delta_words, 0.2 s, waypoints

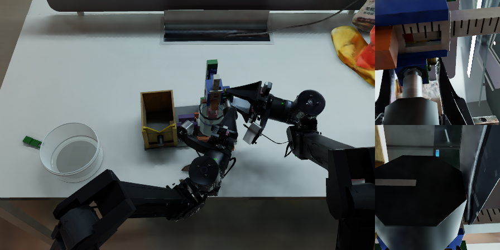R 101 675 488, -96 -7 27, 7 -100 -2, 39. L 99 678 429, 32 -10 94, 2 -99 -12, 33. Camera 852, 0 86 51, 100 0 0

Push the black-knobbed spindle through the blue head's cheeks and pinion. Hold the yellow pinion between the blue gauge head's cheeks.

R down 1 near 1 tipnear 1 close 39 L away 2 tipaway 0 close 33
